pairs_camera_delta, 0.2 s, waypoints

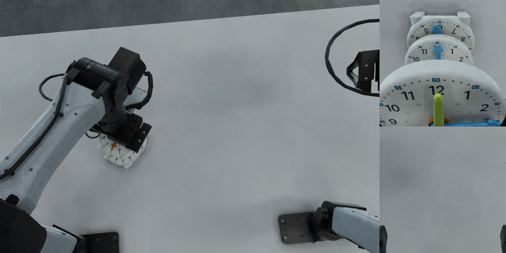R 343 -106 552, -5 -20 98, 99 -10 3, 98. L -163 21 704, -9 37 92, 91 40 -8, 93. Camera 802, 0 -28 -96

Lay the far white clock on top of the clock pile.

R: position x=+0 y=+0 z=+0 grip=+1 | L: position x=-1 y=-8 z=+0 rotation rx=-0.4 ry=+1.0 rz=-0.2 grip=-10
